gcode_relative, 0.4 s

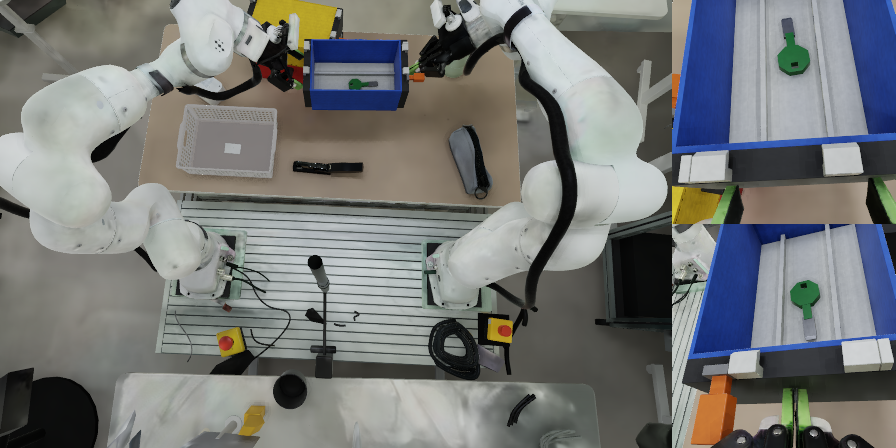R 451 -202 250, -19 75 -64, 97 2 -26, 1. L 439 89 243, 2 -65 -76, -100 -3 0, 82. Camera -173 -29 1164, 22 1 -98, 4 -100 0

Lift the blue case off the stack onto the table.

T1 G91 G1 X-3.5 Y-6.7 Z-37.9 A0.1 B-0.4 C0.2 S0.2
T2 G91 G1 X-5.3 Y-6.0 Z-38.1 A-0.4 B-0.1 C0.8 S81.8
